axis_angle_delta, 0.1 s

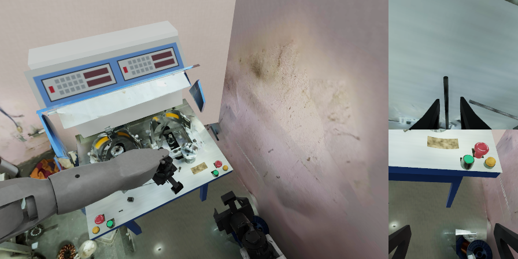R 388 -61 80, 73 23 -64, 41 -90 14, 89. L 525 199 23, 12 10 -99, -70 72 -1, 22. Base. Camera 158 60 825, 63 0 -78, 0 -100 0

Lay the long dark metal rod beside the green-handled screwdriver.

right position: 0.0 0.0 0.0; rotation: -0.36 0.68 -0.64 0.2; gripper: 8.9
left position: -0.1 -0.1 -0.1; rotation: 0.70 0.05 0.71 0.1; gripper: 2.1
base: 0.0 0.0 0.0
